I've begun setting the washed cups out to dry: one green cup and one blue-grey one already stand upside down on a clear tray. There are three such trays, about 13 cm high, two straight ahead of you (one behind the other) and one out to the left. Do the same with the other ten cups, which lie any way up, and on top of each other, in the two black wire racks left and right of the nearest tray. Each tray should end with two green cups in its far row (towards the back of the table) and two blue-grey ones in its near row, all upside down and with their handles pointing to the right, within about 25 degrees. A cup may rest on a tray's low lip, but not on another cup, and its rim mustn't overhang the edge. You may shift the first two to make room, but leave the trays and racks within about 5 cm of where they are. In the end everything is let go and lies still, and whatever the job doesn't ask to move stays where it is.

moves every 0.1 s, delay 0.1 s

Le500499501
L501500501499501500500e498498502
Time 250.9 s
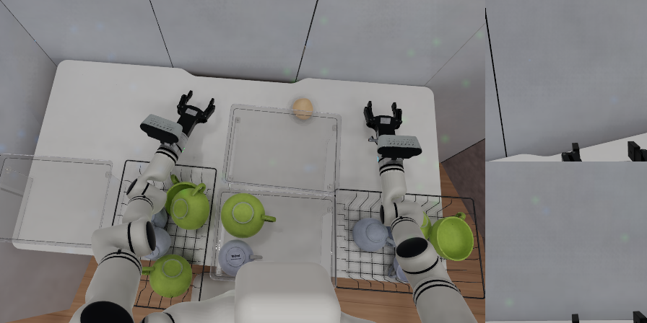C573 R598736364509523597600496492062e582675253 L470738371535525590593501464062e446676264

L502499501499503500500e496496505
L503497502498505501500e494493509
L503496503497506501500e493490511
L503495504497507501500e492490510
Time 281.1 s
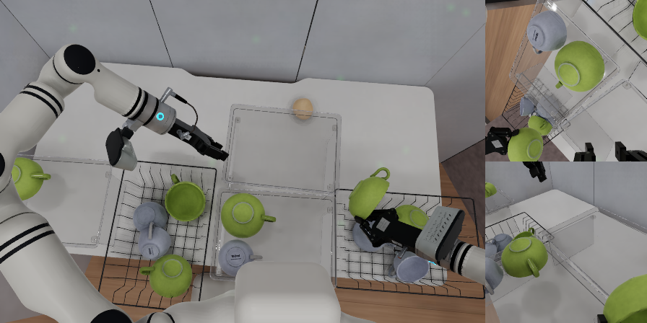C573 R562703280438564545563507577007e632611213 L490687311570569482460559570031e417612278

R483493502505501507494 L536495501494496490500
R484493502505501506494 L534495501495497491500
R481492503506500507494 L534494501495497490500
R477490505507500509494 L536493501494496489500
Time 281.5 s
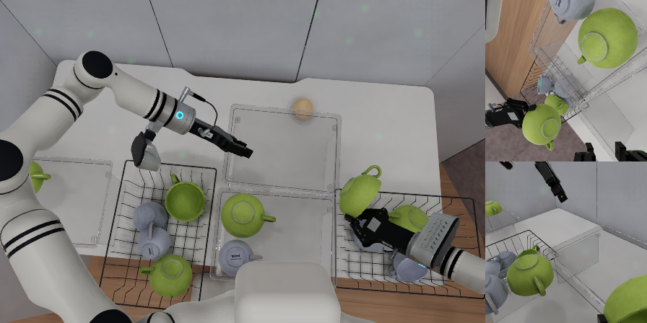C573 R555701280432554550563506578007e633620208 L505684312580557481465570563031e420618281

R477489506507500509494 L533495500494497491500
R476490506508500509494 L534495500494497491500
R475490506509500508494 L535493501495497490500
R477490506508500508494 L532493500495497491500
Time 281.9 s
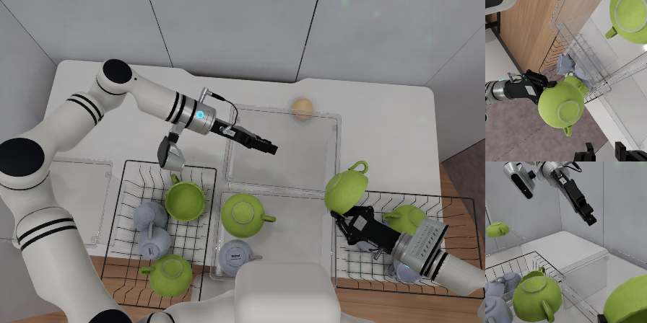C573 R547698282427542554561504579007e632630205 L517682312587546481471578556031e423624284

R486492505505500506494 L519497500497498495500
R488493505504500505494 L516497500497499495500
R487493505505500504494 L517496500497499494500
R486493504505500505494 L517497499497499495500
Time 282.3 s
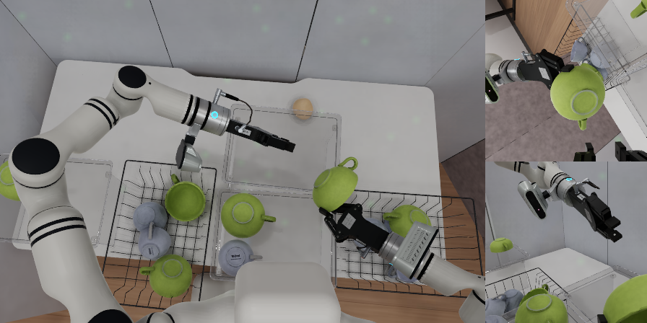C573 R541696284425533557561503579007e630639203 L525681313591537482476582552031e426628285

R489494504504500504494 L514498500497499496500
R491495503503500503494 L512498501498499497500
R492495502503500503494 L510497500498499497500
R492496502503500503494 L510497500499499497500
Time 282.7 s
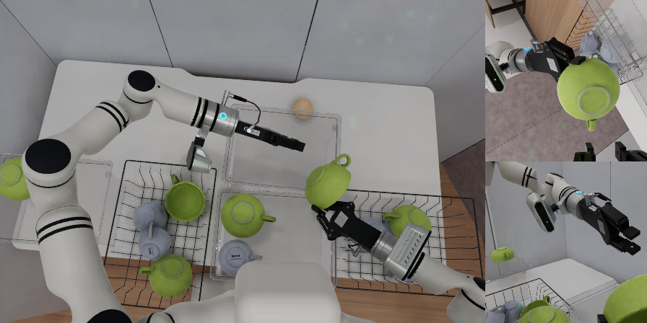C573 R537695285423527558561502580007e628644202 L530680313593533482480585549031e429631286

R493496502502500503494 L510497500499500497500
R493495502502500503494 L509498500498500497500
R494496502503500502494 L508498500
R496496501 L505498499
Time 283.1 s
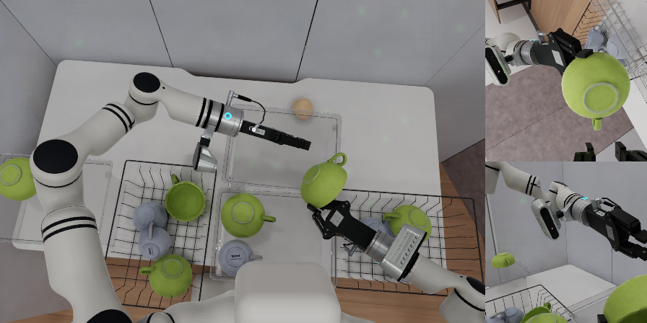C573 R534694285422523559560501580007e627647202 L532680313594529482482586547031e430633286

R499497501 L503497499
R500498501 L502498499
R499498501 L502498500
R499497501 L502498501
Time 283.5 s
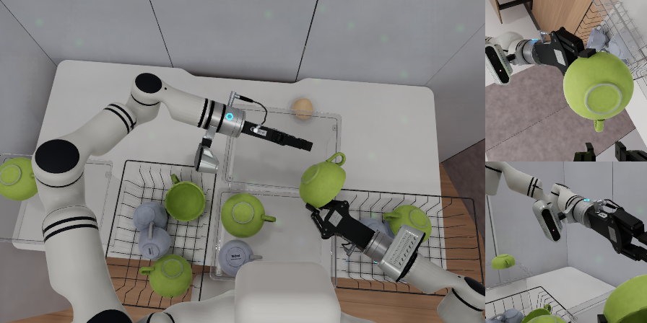C573 R534694286422523559560501580007e627648201 L533680313594529482482587547031e431633286

R499497500 L502498500
R499497500 L502498499
R499497501 L502498500
R499497501 L501498501
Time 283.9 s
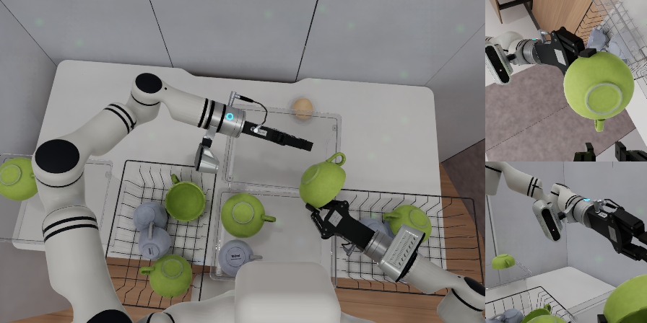C573 R534694285422523559560501580007e627649201 L533679313594529482482587547031e431633286

R499497501 L501498500
R499497501 L502498500
R499497501 L502498500
R499497500 L502499500
R500498500 L502499499
L502499499
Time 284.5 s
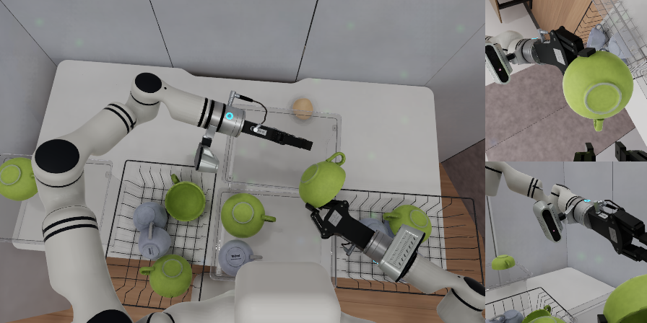C573 R534693286422522559560501580007e627649201 L533679313594529482482587547031e431633286

L502499500
hold
L502499499
L502498498
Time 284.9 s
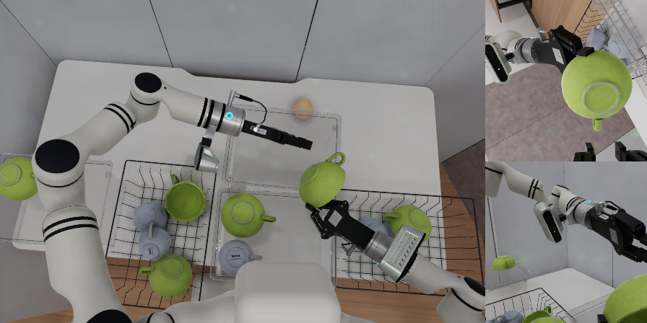C573 R534693285422522559560500580007e627649201 L533679313594529482482587547031e431633286

L502498499
hold
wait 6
L513509497498499501500
L524516495497498503500
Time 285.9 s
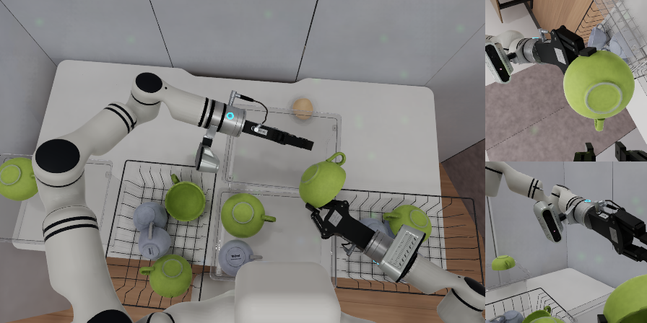C573 R534693286422522559560500580007e626649201 L534680313594529483482587546031e431633287

L527517492497499503500
L516509495
L514506495
L515506497499499500500
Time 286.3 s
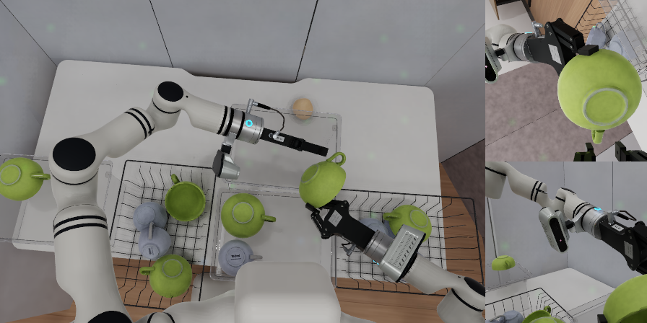C573 R534693286422522559560500580007e626649201 L542685311594531483478588543031e436635288

L516505496
L512505496
L510504497
L507503498
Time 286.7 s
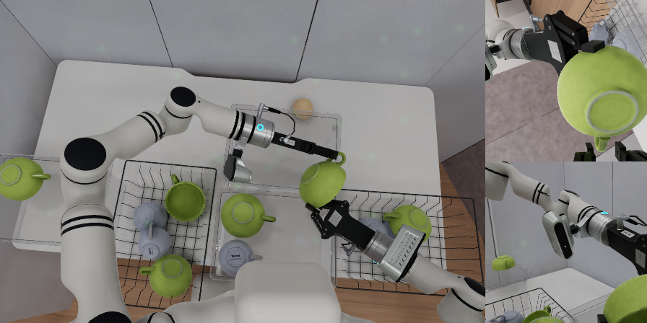C573 R534693286422522559560500580007e626649201 L548687310594531484478588542031e439637288

L507502499
L507502499
L507502499
L507503499
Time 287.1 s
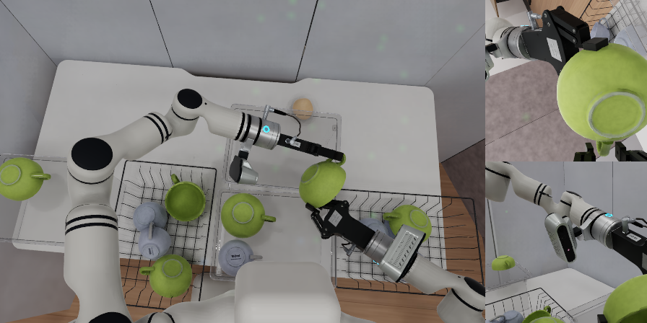C573 R534693286422522559560500580007e626649201 L551688310594531484478588542031e441638289

L504502499
L502501499500500500469
L500500500500500500469
L500500499500500500481
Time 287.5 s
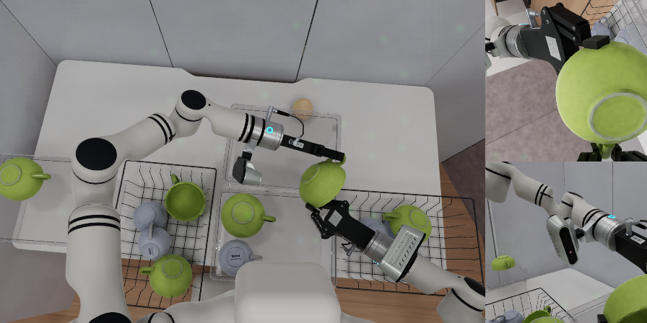C573 R534693286422522559560500580007e626649201 L552688310594531484478588542015e442638289

L500500499500500500490
L500500499500500500490
L500500499499500500489
hold
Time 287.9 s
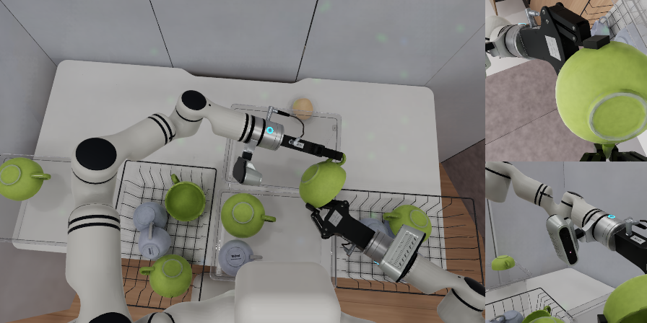C573 R534693286422522559560500580007e626649201 L552689310594531484478588542011e442638289

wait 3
R500499500500500500521
R500499500500500500521
R500501500499500500516
R501503500
R501503500
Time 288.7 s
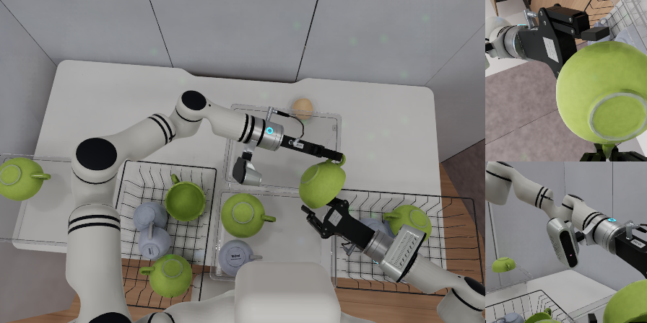C573 R534692286422521559560501580027e627648200 L552689309594531484478588542011e442638289

R501503500
R501503500
R513500491
R525496483
R528498482
R524502486497501497500 L500501496505503503490
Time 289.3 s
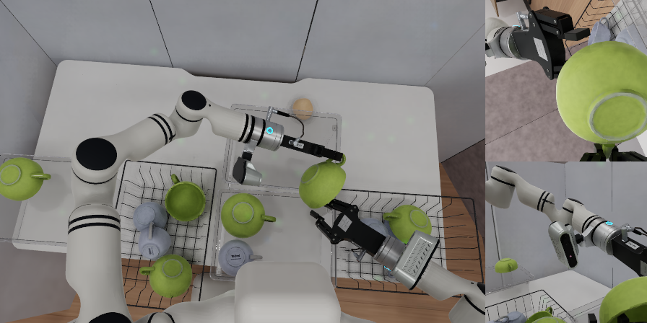C573 R540690281422521559560501580027e628642197 L552689309594531484478588542011e442637289

R522503490496502496500 L500503491510505505490
R526504491492503493500 L500504491512505506490
R531506490489504491500 L499505491512505506490
R535508488488504490500 L500504491512505506490
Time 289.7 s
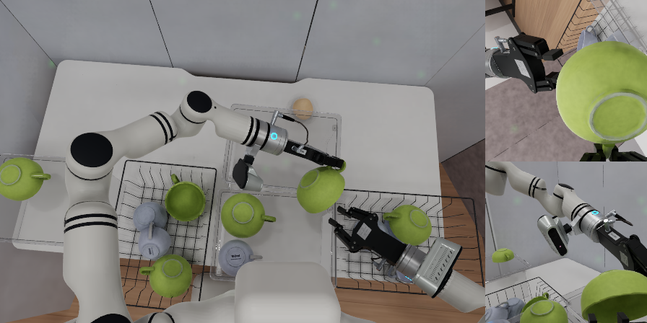C573 R550691278426533559563504577027e629630194 L552690305590540482475579556011e442632290

R537510488488504490500 L500504491512505506490
R533510489489503491500 L500503491512506506490
R528509490491502493500 L499504491511506506490
R530508491491503493500 L500504492511506505490
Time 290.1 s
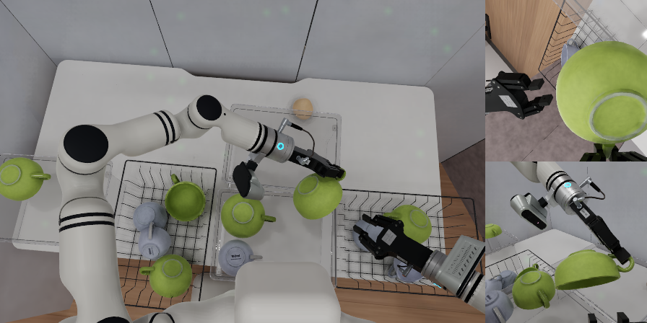C573 R562694274433547557567507574027e629615195 L553692301585549482474569568011e442626290

R536510491489504492500 L500504492511506505490
R526508492492502494500 L500502496507504504490
R526508493492502494500 L500502496507504504490
R530508492491503494500 L499503495510505505490
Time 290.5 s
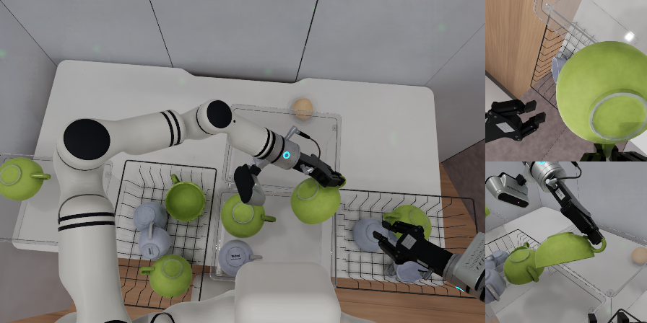C573 R573696271439559553571511570027e628605198 L553693297581556482476559577011e445620291

R525507494494501494500 L499502496507504503490
R520507494494501495500 L500502496507504503490
R520507495493502496500 L499504496508505505490
R518506496495501496500 L500501495507504504490
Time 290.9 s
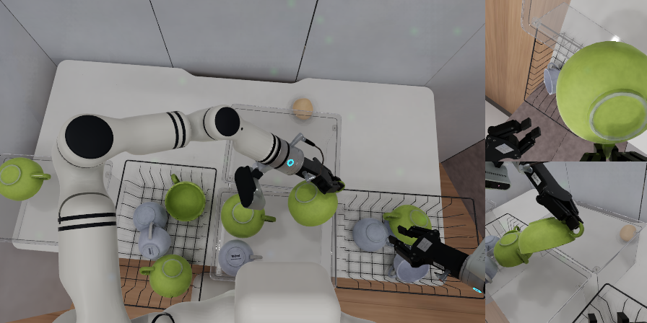C573 R583700269446569547574514565027e626598202 L552695294575564483479548585011e447615290

R514505497496500496500 L501500499506503502490
R512505496495500496500 L500501499505503502490
R512504498496500496500 L500502500504502502490
R510503498498500497500 L500501500503502502490
